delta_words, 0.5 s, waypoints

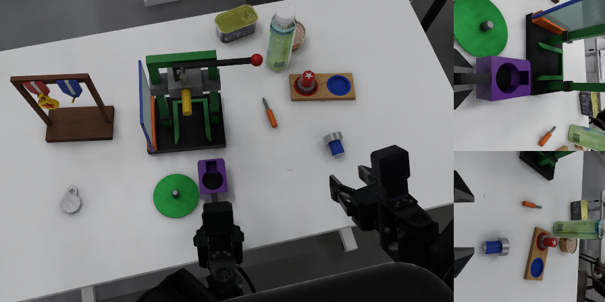R 227 783 279, -25 65 72, 94 0 33, 52. L -22 859 235, -9 59 81, 99 1 10, 12. Camera 900, 0 92 39, 100 0 0

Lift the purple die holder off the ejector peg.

R right 0 cw 1 open 1 L right 22 down 6 away 6 tipaway 1 close 12
